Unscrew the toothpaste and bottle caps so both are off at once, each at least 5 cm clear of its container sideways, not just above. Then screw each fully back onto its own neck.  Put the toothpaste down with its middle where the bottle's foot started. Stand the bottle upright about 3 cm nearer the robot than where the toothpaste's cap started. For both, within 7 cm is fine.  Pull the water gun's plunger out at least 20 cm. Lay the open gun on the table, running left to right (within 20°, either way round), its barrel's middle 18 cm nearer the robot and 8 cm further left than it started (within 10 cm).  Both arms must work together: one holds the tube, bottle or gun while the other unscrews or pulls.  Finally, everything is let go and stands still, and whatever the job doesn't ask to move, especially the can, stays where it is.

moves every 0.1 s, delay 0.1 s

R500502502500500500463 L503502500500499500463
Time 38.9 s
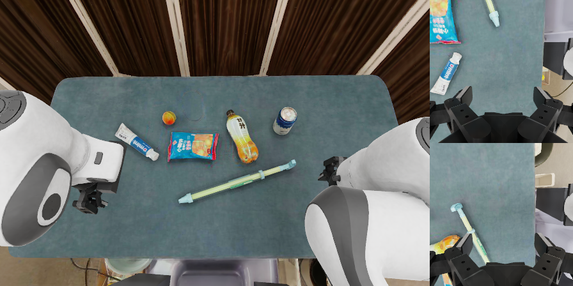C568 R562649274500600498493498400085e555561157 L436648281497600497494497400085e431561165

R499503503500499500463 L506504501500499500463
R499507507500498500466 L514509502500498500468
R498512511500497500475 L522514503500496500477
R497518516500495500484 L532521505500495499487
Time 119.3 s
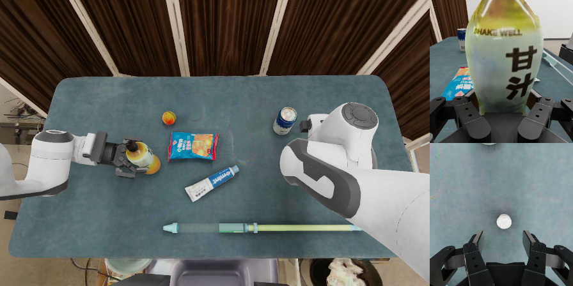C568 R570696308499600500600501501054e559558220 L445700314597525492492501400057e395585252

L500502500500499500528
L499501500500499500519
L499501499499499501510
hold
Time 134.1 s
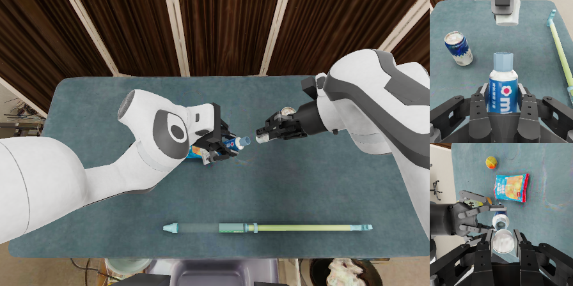C568 R531654316429571500571571500028e559556210 L513672316570571501501500400038e423561233

R502497500
R502497501
R501498501
hold
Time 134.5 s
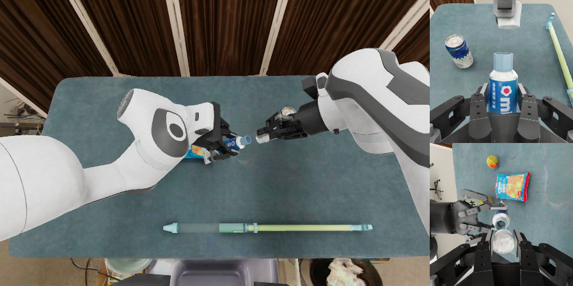C568 R531653316429570499570571500028e559556210 L514671316571570501501500400038e422562233

hold
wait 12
R498501500500500498490
R496502501
R491505503501500497490
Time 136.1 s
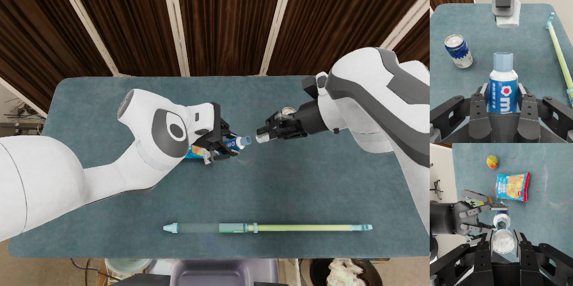C568 R531653316429570499570571500028e559556210 L514671316571570501501500400038e422562233

R487508505502501496490
R488509506502501496490
R489511505502501496490
R494510503501501497490
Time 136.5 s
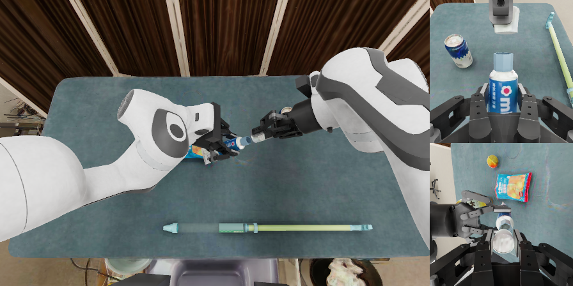C568 R528653317430571499571570501028e559556210 L514671316571570501501500400038e422562233

R498510502
R500509502
R501509502
R501508502
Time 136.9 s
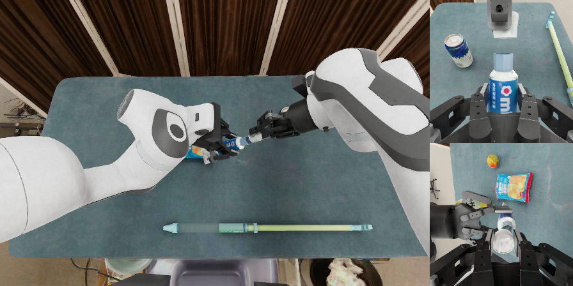C568 R527654317431572499572569501028e558556211 L514671316571571501501501400038e422561233

R500507501
R495510500
R490513500
R486516500
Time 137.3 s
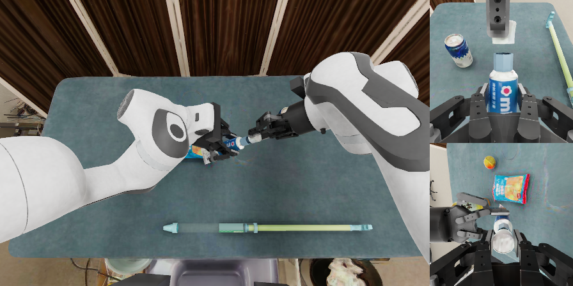C568 R526656317432573500573568500028e558556211 L514671316571571501501500400038e422561233

R483517501
R486511502
R487511502 L500499502
R488509502501501503490 L500499502
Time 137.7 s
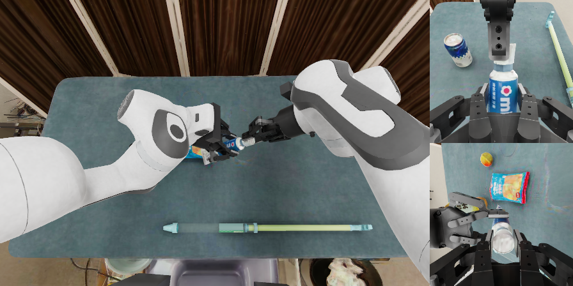C568 R522661317434575499575567501028e557556213 L514672316571571501501500400038e422561233

R489508502501501503490 L500499502
R490508502501501503490 L501498502
R491507501 L502498501
R492507501 L503497501
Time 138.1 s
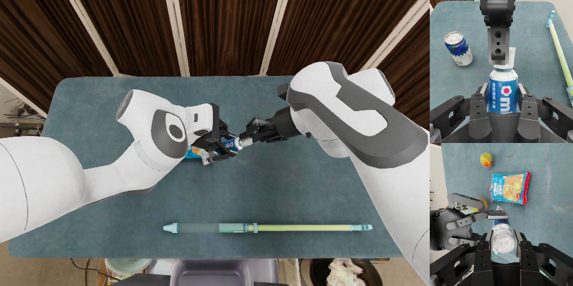C568 R521662317433574500574567500028e557556214 L513672316571571501501500400038e422561233

R492506501 L504497501
R492506501 L504497501
R492507501496506502490 L504497501
R493507500490511502490 L504497500
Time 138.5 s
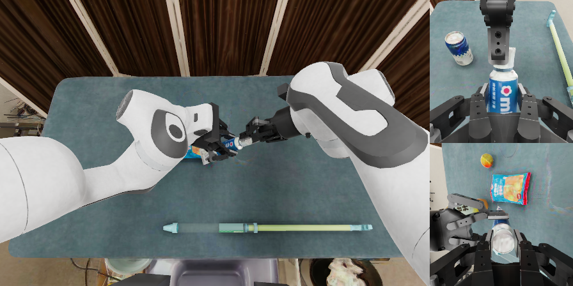C568 R521662318433574500574567499028e557556214 L513672316570571501502500400038e422561233

R493507500483518502490 L504497500
R494507500479523502490 L504497500
R494506500476526502490 L504497500
R494506500475527502490 L504497500
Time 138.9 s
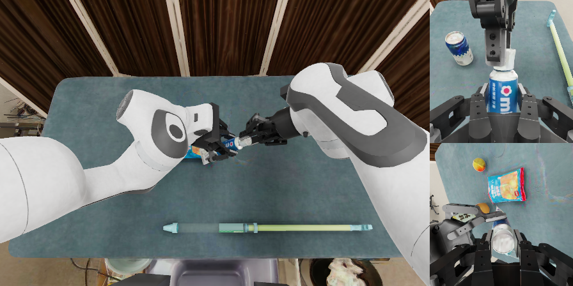C568 R521663317433574500572565476028e557556214 L513672316570571501502500400038e423561233

R495506500475527502490 L503498500
R495506499475527502490 L503498500
R495505499474528502490 L502499499
R494505499474528502490 L502499499
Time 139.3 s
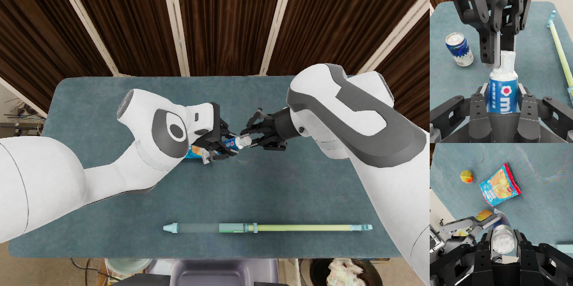C568 R521663317433574501560555442028e557556214 L513672316571571501501501400038e423561233

R494505499474528502490 L502499499
R494505499474528502490 L502499499
R494505498474528502490 L502499499
R494505498474528502490 L502499498
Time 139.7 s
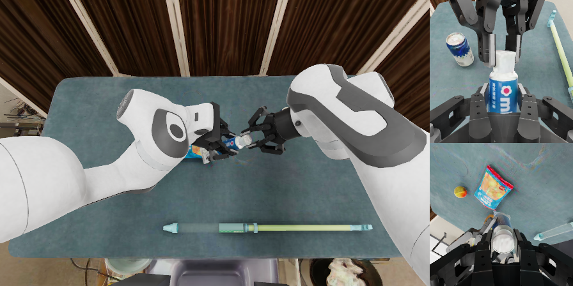C568 R521663317433574500540537416028e557556214 L513672317570571502502501400038e423561233

R494505498474528502490 L502499498
R494505498474528502490 L502499498
R494505498474528502490 L503499498
R494505497474528502490 L503499498
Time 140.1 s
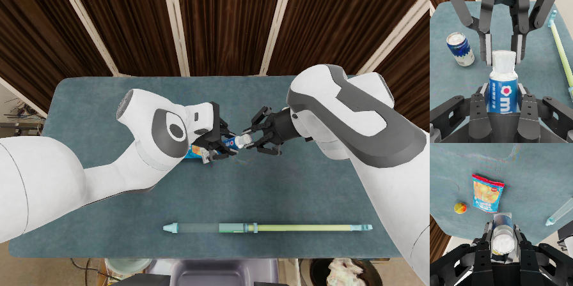C568 R521663317433574500513513402028e557556214 L513672317570571502502501400038e423561233

R494505497474528502490 L503499498
R494504497474528502490 L503499497
R494504497474529502490 L503499497
R494504497473529502490 L503499497
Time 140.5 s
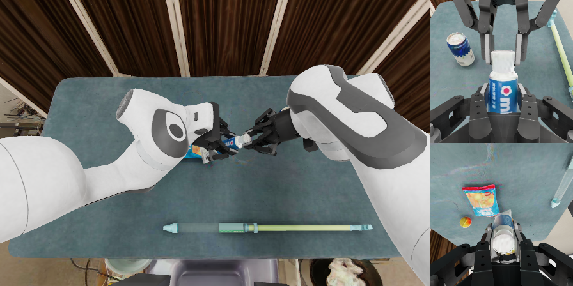C568 R521663317433574500486488402028e557556213 L513672317570571502502501400038e423561233

R500500500500500500490 L500500500500500500490
R500500500500500500490
R500499500502498500490
hold
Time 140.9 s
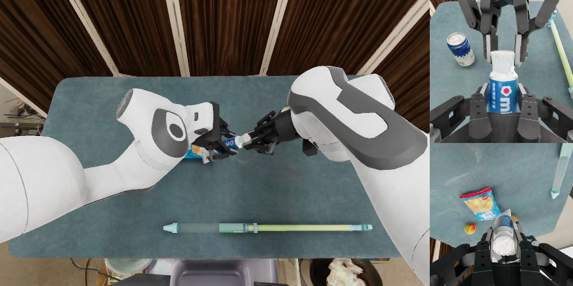C568 R522664316433574500476479405028e557556213 L513672317570571502502501400038e423561233

hold
R500500500501499500527
R500499499501499500527
R501499499501499500527
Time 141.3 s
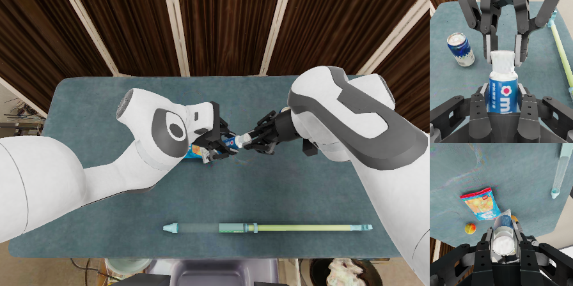C568 R522664316433574500476479405031e557556213 L514671317571571502501501400038e423561233

R501498500501499500519 L496503499
R505495501501499500511 L491507500
R508491501 L489508501
R515484501 L492510500499499503490
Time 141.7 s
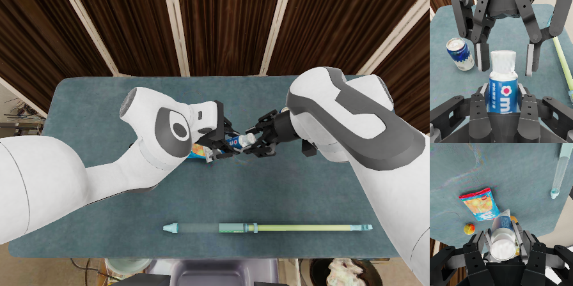C568 R521664316433574500476478405054e557556213 L515670317571570502501502400038e423561233

R522477500 L496513499499499504490
R532469498501498497500 L506518498500500508490
R538463495501497495500 L515522498500500512490
R543462491500496493531 L524528500501500516490
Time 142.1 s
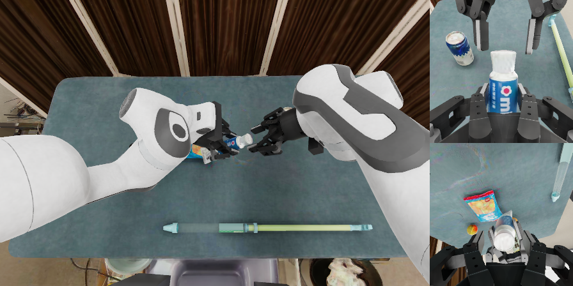C568 R526662317435576501476481405054e558556211 L514673317569573501502500400038e425562234

R545464488500496491531 L531529503502500518490
R547469484499495489528 L534531506502500519490
R547474482499495487519 L536532507502500519490
R548479480499495487511 L536533509502500519490
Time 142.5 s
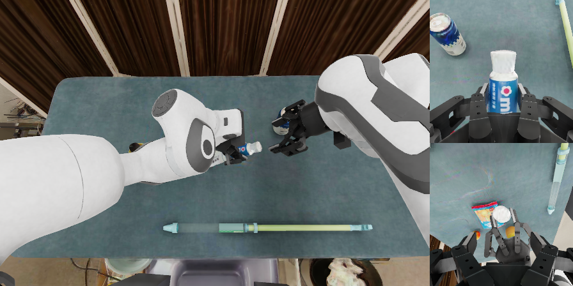C568 R539655315444583500479486403079e559555206 L522682315553585500501499400038e433564239

R548482478499496487500 L535535509502499519490
R549484477499496487500 L535536510503499519490
R549485475499496487500 L534538509502500519490
R549487473498496486500 L532540509501500520490
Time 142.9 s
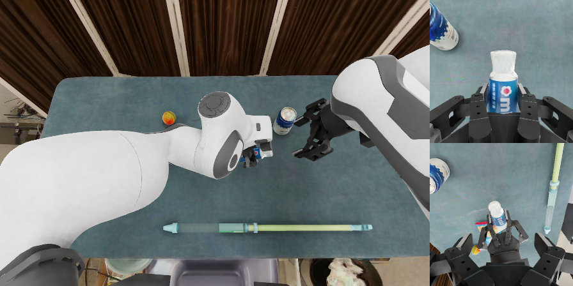C568 R553652312457590499482491402085e559554201 L531691316535594501502500400038e445568244

R549488471498496486500 L530541509501500520490
R549490470499496486500 L526543510501500520490
R549491470499496486500 L523545511501501519490
R549491469500496487500 L518544511501501517490
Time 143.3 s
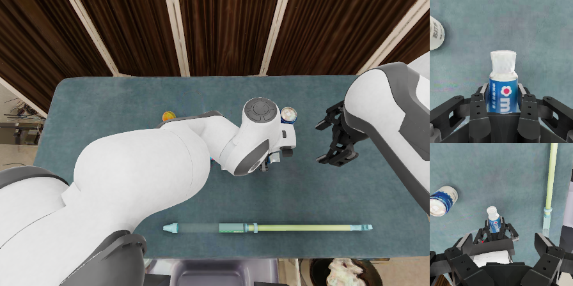C568 R567650308472596498486494401085e559554197 L539702315516599500502499400038e458576249

R549492470500495486500 L514543511502501514490
R536493476500496491500 L509531511502501510490
R533494479501497491500 L505524510502501507490
R531495481501497491500 L502517509502501505490
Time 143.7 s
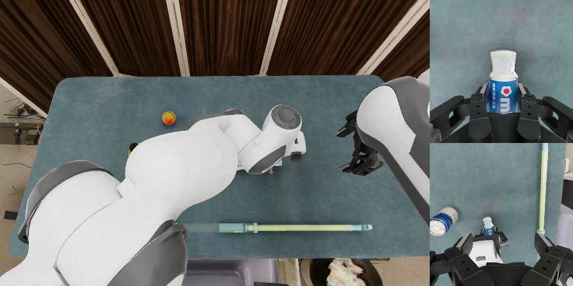C568 R579649302484599497489495401085e559554192 L543713316503600499502499400038e467584253

R532495481501497491500 L501513508502501504490
R525495483501498494500 L501510506502501503490
R523495484501498495500 L501508505502501503490
R522495486501498495500 L501507504502501502490
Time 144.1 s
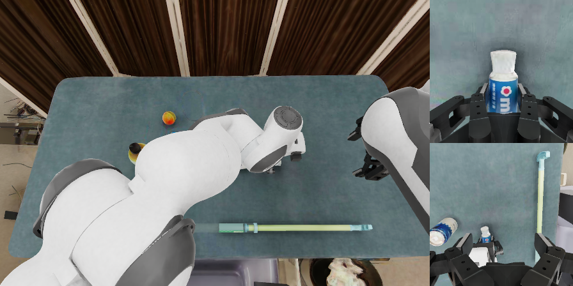C568 R585649300491600497492497400085e558554190 L543716317502600499503499400038e469587254

R521495486501498495500 L501506503502501502490
R520495487501499495500 L501506503503502502490
R518495487501499496500 L501506503503502502490
R515495488501499497500 L501506503503502502490
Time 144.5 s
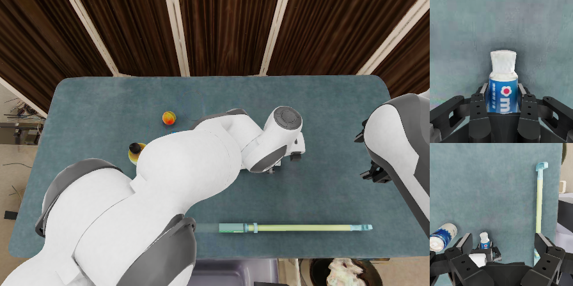C568 R589649298496600498493498400085e558554189 L543717317501600499503499400038e469587254

R515495488501499497500 L502506503502501502490
R516495487501499496500 L502505503502501502490
R516495487500499496500 L502505503502502502490
R514495488 L502504503
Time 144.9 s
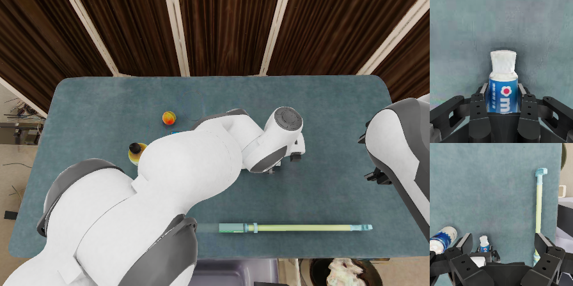C568 R591649297498600498494498400085e558554188 L543717318501600499503499400038e469588254

R511495490 L501503502
R510495491 L500503501
R509495491 L499503500
R509495491 L499503500
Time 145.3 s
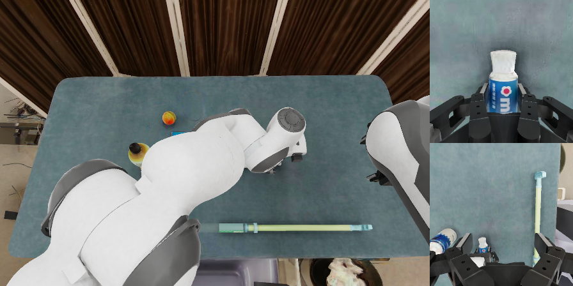C568 R592649297500600498495498400085e558554187 L544718318500600501501501400038e470588254

R509495491 L499503500
R508496491 L499503500
R505497493 L499503500
R501498495 L499503500
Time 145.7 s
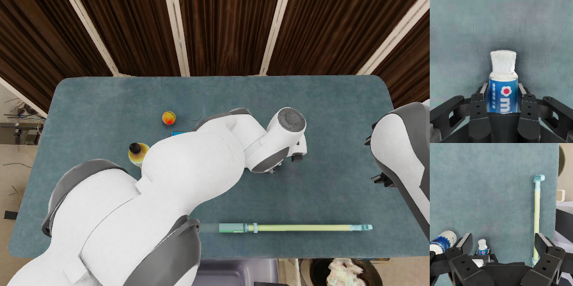C568 R594648296501600499495499400085e557554186 L544718318499600501501501400038e470588254

R499500497 L499503500
R498500499 L499503500
L499503500
L499503500
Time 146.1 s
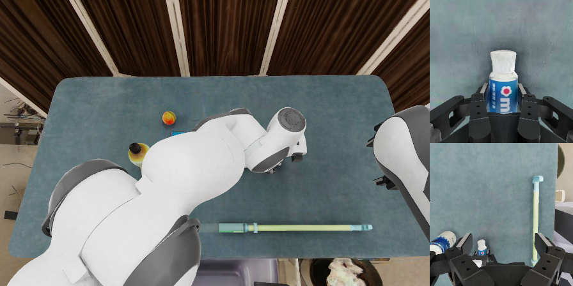C568 R595647295501600499495499400085e557554185 L544718318499600501501501400038e470588254

L499503500
L499502501500500500520
L498501503500500500520
L498500502500500500520
L499499502500500500513
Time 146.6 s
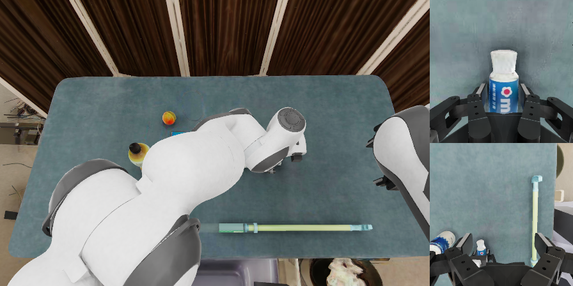C568 R595648294501600499495499400085e557554185 L543718319499600501501501400050e470589255

L501491500
R500500502 L501484500
L498470497
L494458494
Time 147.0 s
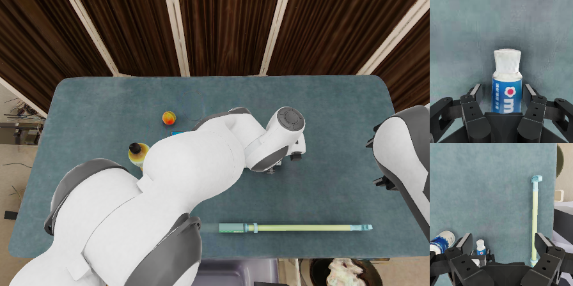C568 R594648294501600499495499400085e557554185 L543718320499600501502501400058e470588255

L484444487
L476434480
L465435471498501499527
L456439464497501498527
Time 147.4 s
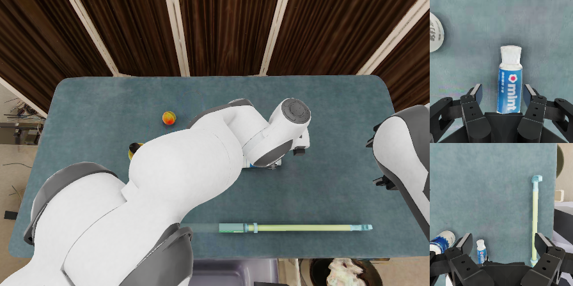C568 R594647294501600499495499400085e557554185 L542706321498600503502503400060e467583251

L451448461497502498523
L449455460497503498513
L449461459497503499500
L451464459497503499500
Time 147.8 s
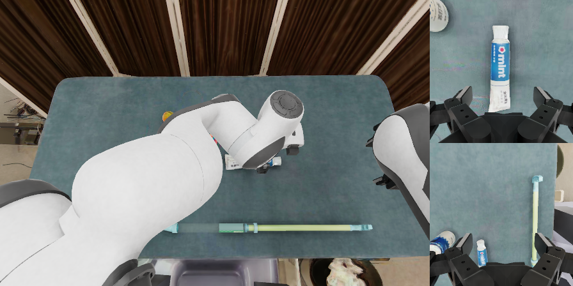C568 R595648295501600498495498400085e557554185 L531693315498600502502502400085e459571242

L453466460497502499500
L454467461498502498500
L454468461498503498500
L453468461499503498500
